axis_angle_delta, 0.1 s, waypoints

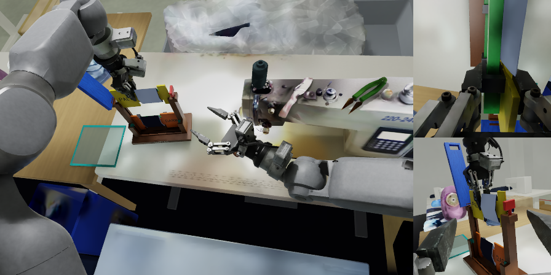R 512 144 248, 49 87 11, 87 -49 -1, 78. L 625 372 208, 0 1 -100, -100 -8 0, 25. Camera 154 -2 870, 44 18 -88, 8 -98 -16

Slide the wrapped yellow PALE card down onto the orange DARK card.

right position: 0.0 0.0 0.0; rotation: -0.73 -0.11 -0.68 0.3
left position: 0.0 0.0 -0.5; rotation: -0.10 0.09 -0.99 0.4; gripper: 0.0
